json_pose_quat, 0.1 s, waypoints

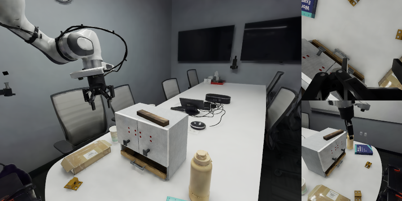R 496 -48 428, -11 -21 -97, -47 87 -13, 74. Camera 64 -586 664, 81 50 -30, 51 -86 -3
{"arm": {"position": [0.496, -0.048, 0.428], "rotation": [0.078, 0.235, -0.965, 0.087], "gripper": 0.074}}

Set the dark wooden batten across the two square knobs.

{"arm": {"position": [0.577, -0.093, 0.421], "rotation": [0.122, 0.325, -0.933, 0.094]}}
